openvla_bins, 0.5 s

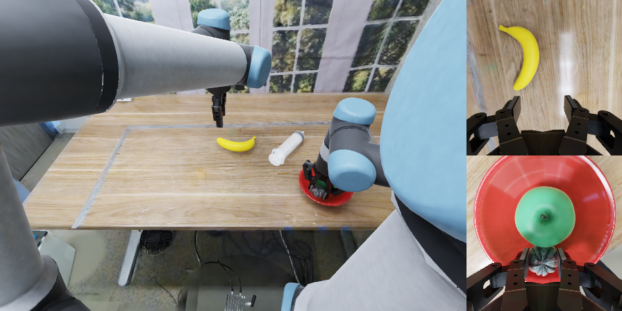R 259 104 674, 2 68 73, 76 46 -45, 33. L -41 -125 738, 1 68 73, -9 73 -68, 54. Camera 628, -2 -68 -73

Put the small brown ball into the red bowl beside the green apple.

130 128 131 128 128 128 0 128 128 128 128 128 128 162
